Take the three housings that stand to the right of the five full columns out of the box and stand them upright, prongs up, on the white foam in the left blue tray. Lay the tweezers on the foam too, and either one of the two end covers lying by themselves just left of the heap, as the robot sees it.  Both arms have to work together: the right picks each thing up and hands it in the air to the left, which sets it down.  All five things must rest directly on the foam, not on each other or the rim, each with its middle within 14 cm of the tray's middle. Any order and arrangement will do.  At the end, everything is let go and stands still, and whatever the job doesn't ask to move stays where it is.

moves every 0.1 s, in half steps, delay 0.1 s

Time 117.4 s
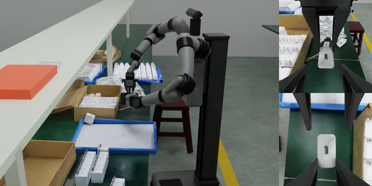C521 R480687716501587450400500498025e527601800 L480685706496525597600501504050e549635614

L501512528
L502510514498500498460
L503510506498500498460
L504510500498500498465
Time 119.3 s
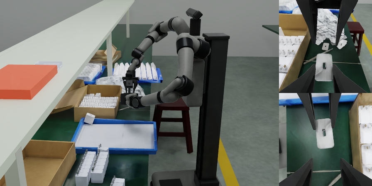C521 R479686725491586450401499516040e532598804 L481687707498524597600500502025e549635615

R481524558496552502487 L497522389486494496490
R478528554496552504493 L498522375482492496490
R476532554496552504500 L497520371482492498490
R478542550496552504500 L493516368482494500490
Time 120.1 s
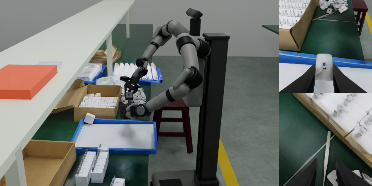C521 R473702744455583466438499579027e537606807 L480695661491545589599499510025e556625607

R498562498498508502500 L499572423486494498490
R496536500 L508580469494498497490
R495508495 L508570501
R488494497 L501548508
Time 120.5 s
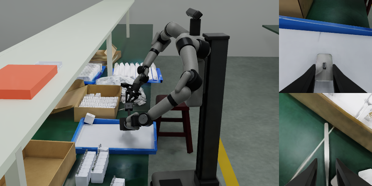C521 R474711744455583467442500581027e535613806 L481709650490551585599499513025e556629608

R488492499 L498532502
R490492499 L498520498
R490492499 L500518498
R492496499 L502512500
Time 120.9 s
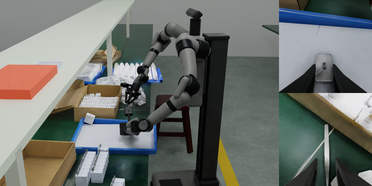C521 R473711744454583467442500581027e535613806 L480713651489550586599500512025e554634610

R496498500 L502510498
L504508498
L502508498
L502508498
L502506498
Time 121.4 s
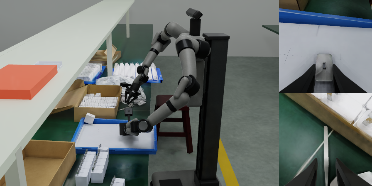C521 R473711744454582467442500581027e535614806 L480713651490550586599500512025e554635611

L504506498
L504506498
L504506498
L504506498
R498512500 L504506498498500498518
R498524500 L502504498498500498518
R502532500500498498500 L502494496498500500516
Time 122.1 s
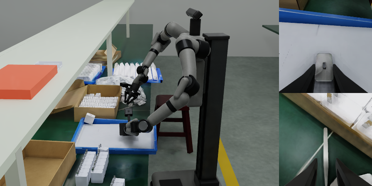C521 R471712744453582467442499581027e535615805 L480715650490551585599499512039e554635611

R510534499 L498478498
R506528499 L496464496
R504524498 L493454493
R504522498 L489440493
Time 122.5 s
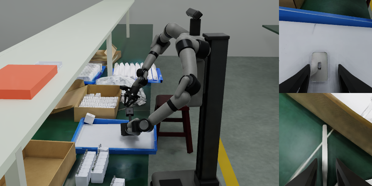C521 R472717744453582467441499581027e534618804 L482711650491551585599498511041e556631609

R506518499 L491432493
R506512499 L494426503
R504508498 L495422511502500502500
R504508500500500500472 L494428534502502502493
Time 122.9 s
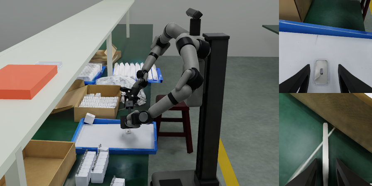C521 R472718743454582467441499581027e534619804 L482699651491551586599499511041e557623606

R504506500500500500472 L494440550502502502493
R506506501500500498487 L496454566504504502500
R506506503500500498493 L496464570
R512486503500500498493 L496472572502504502500
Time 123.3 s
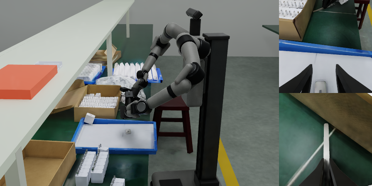C521 R472719743453582466441499580008e534618804 L481692662492550586599498510034e557618605

R518466504500500498493 L497472574
R526440505500488498493 L495472578502504502500
R531430512502478498493 L499472580504506502500
R533428508504464498493 L497472580504506502500
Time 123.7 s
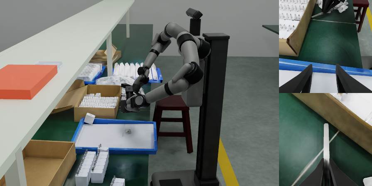C521 R476708742457581461434501575008e537611806 L481689676494549587600498508034e555618606

R530430501504452500493 L499474578502506502500
R524438481502448500493 L499474574502504504500
R518444468502450498493 L498474568504504504500
R512456447502448498493 L499478558
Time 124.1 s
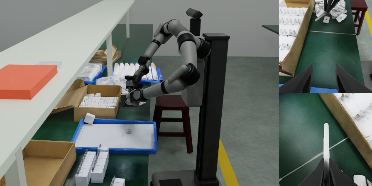C521 R480695739472582449412500548008e539600808 L481687690496548587600499506034e552621608

R505464436502446500493 L498480550
R500474432500448500493 L499480542502504502500
R492474431500452500493 L500480534
R492482447502462500493 L500484520
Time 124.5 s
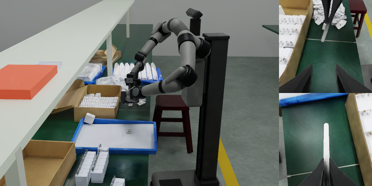C521 R481689725493582443401500512008e535599806 L481685697496548588600498505034e550622609

R497484457502468500493 L501488512
R498492480502484500493 L499490506
R496496496e498510502 L500490504
Re504508504 L500490504
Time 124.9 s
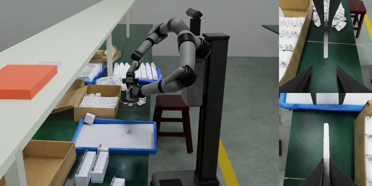C521 R479687719500582442400499498008e531601803 L481685698497548588600499504034e550623609

R506504503 L500490504
R509508505 L502492504
R507506505 L502496502
R505504505
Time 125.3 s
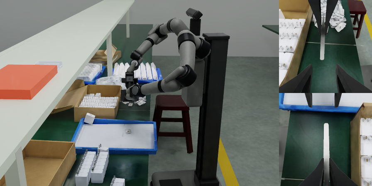C521 R479687719500582442400499498008e531602804 L481684699497548588600499504034e549622609

R504502502
hold
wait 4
L498506514
L497514528
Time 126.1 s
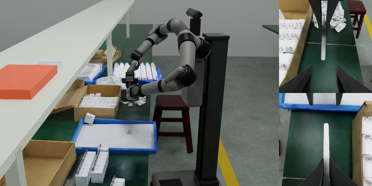C521 R480687719500582443400499498008e531602804 L481684699496548588600499504034e549623610

L497518540500502500500
L497522540
L498524534
L498524532
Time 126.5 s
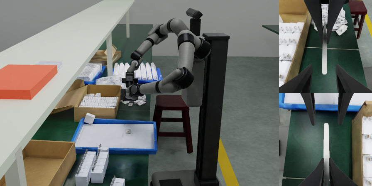C521 R480687719500582443400499498008e531602804 L480686708497548588600500503034e546627613

L497522524
L498518518
L499514508500500498466
L500512500500500498466
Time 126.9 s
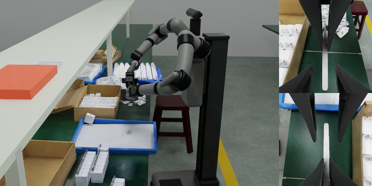C521 R480687719500582443400499498008e531602804 L480687712497547588600500503020e544630615

L500510496498500498481
L498508496498500500494
L498508496498500500494
L498510496498500500494
R500500498498500500521 L498508496
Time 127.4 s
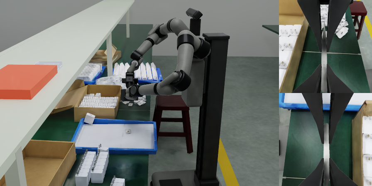C521 R480687720500582443400499498008e531602804 L480688712498547588600500502007e544630615

R500498496498500500521 L499508494
R500500498500500500516 L499506494
hold
L502498502
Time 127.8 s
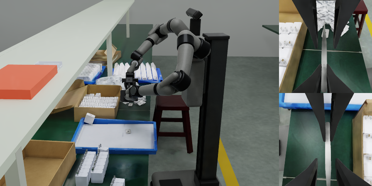C521 R480687720501582443400500498026e532601804 L480689711498548588600500502007e544630615

hold
L500498502
R495488524 L500498502
R492476547
R474470567498520504500 L505500476
R458470570495538505500 L508504451
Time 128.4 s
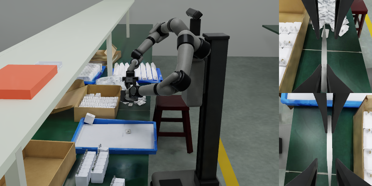C521 R480685727500582442400501502026e535598806 L480689711498548588600500503007e545629614

R446472568493548507500 L514510415498498498494
R440474568493550507500 L512510397498496498494
R434478563493550507500 L514512381496494500494
R430482562493550507500 L516514375496492500494
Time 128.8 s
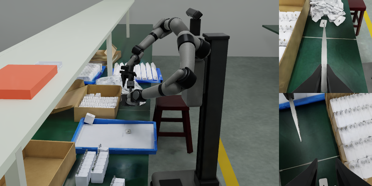C521 R469679739477578442407498536026e540593808 L483691693497549587600500503007e552624609

R423486557493550507500 L517518369496492498494
R421488553495550507500 L517518369496492498494
R418490547495550507500 L517514373496494498494
R419494537493548507500 L516514375494494497494
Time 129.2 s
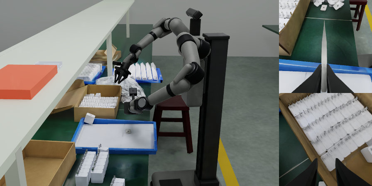C521 R453676750453574451425496567026e540594808 L487694667494551586600499507007e559617605

R419502537493550505500 L515518375494492499494
R421506535494550503500 L516522377496492500494
R422518529493548505500 L516546399498494498494
R422528527493548505500 L513568421498496500494
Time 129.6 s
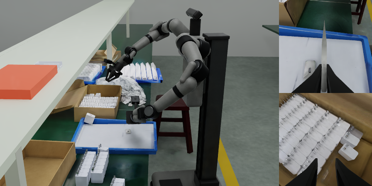C521 R436677758435569469454497589026e533602806 L490699642490554583599500512007e561617604

R435556519494536503500 L508572467
R443570509494524503500 L506568501
R461572506496512502500 L501546512
R472562501 L497530508
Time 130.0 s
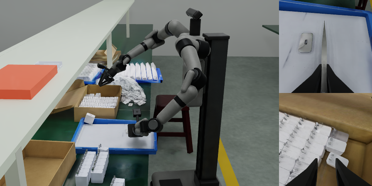C521 R425690761429568479472500596026e527613801 L492712639490554584599499513007e560626606

R482530498 L496518502
R490506497 L496514500
R494494497 L498508502
R492492501
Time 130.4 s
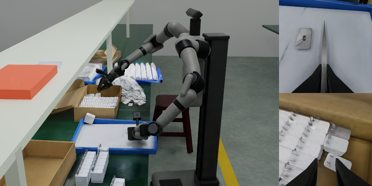C521 R424695762430568480472500596026e525618799 L491715639490554584599499513007e559630607

R492492501
R496496502
hold
hold
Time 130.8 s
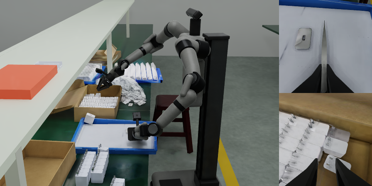C521 R423694762429567479472500596026e525620799 L491715639490554584599499512007e559630607

hold
Re509526505
Re521554510
R512514499e527568509
R520530502503500492500e530576501
R516524504503500494500e533582496
